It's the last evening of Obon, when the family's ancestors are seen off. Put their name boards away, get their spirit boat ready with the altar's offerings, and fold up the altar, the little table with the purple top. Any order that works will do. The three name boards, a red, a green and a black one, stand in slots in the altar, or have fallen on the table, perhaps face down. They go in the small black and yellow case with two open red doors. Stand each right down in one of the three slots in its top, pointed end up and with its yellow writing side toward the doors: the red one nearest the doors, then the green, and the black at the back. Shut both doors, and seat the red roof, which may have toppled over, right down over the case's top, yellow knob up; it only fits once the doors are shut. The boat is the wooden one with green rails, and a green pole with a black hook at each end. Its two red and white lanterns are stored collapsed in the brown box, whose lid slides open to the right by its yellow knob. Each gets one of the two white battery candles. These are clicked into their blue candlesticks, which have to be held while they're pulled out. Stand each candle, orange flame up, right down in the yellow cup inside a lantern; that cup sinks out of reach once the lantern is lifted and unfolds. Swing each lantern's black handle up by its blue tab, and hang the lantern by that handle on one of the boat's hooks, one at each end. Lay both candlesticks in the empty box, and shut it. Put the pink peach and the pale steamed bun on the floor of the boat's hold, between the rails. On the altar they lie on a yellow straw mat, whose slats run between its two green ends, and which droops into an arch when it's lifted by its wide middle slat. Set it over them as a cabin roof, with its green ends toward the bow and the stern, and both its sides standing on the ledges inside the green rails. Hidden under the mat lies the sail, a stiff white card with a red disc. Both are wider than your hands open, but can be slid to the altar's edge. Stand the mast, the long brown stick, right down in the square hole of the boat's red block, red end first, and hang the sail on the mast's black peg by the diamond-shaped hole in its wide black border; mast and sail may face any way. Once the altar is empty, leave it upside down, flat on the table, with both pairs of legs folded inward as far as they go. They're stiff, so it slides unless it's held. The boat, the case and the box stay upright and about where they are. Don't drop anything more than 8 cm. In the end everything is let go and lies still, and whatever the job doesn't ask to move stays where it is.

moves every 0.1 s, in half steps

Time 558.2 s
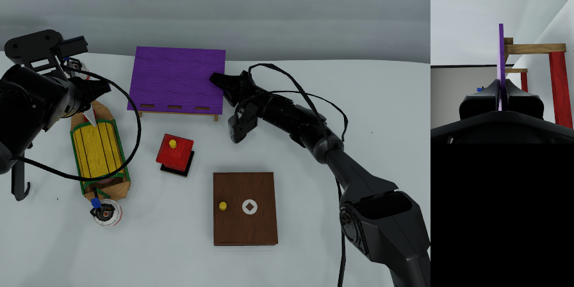C568 R499678355417507555507600497006 L438647328485586548405501470016

hold
hold
hold
R500476500
R500448500
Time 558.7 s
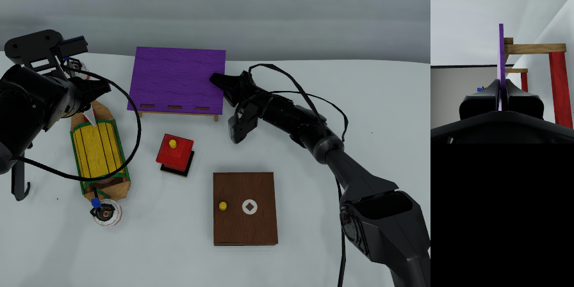C568 R500678354417508555507600496006 L438647328485586548405501470016

R500426498
R500410500
R500400502
R498396502
R498418504504498506496
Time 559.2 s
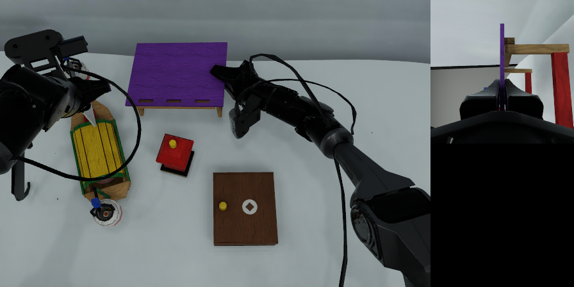C568 R500668354417512555510599494005 L438647328485586548405501470016

R496440504504498506496
R496458504504498506496
R498462504506498506496
R498460504506500506496
R498460504506500506496
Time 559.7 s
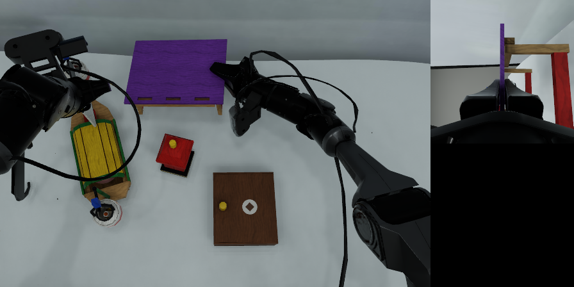C568 R500667354417512555510599494005 L438647328485586548405501470016

R498460504506498506496
R496458506504498508496
R496458506504500508496
R498466502504500506496
R498478500
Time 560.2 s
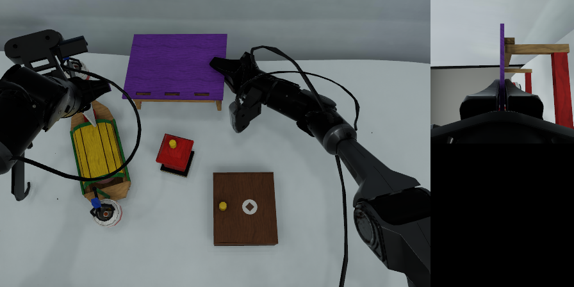C568 R500663355417510555508600495005 L438647328485586548405501470016

R498488500
hold
hold
hold
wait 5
R516504505490504503496 L513490513510508499500
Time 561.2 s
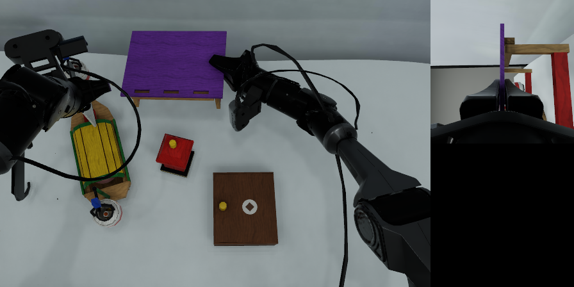C568 R499661355417508555507600496005 L438647328486586549405501470016

R531502512480510507496 L525480525520514501500
R547502518466516510496 L546478536530524500500
R559502523459520512496 L554486537534530502500
R569502527457524512496 L560496533532534502500
R573504524457526512496 L562502531532536500500
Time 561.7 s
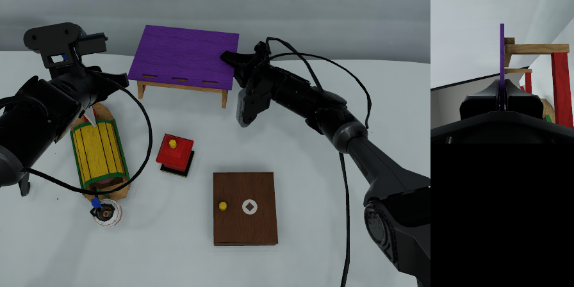C568 R506660357421513560497597475005 L448643336497574567401507488016

R569510515457524512496 L563502527530538498500
R565512509455524512496 L565504525530540498500
R556510503455522516496 L563506523526540497505
R550508497455520518496 L561510519524540497505
R546506492457518520496 L561514515520542497505
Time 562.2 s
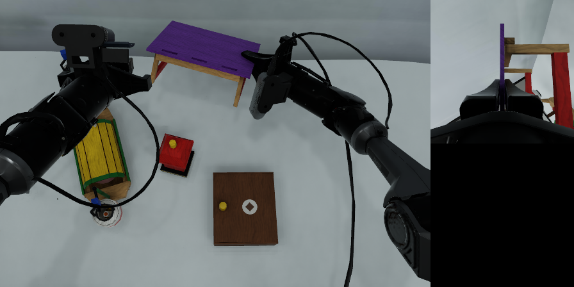C568 R515660357427521565482586452005 L460640341518558579402512513020

R541508488457516520496 L559518509520544497500
R539508484459516520496 L558516505518546497500
R539508484459516520496 L556516501514546495500
R539508480459516522496 L556514495510546494500
R539506480459516522496 L554512493510546494500
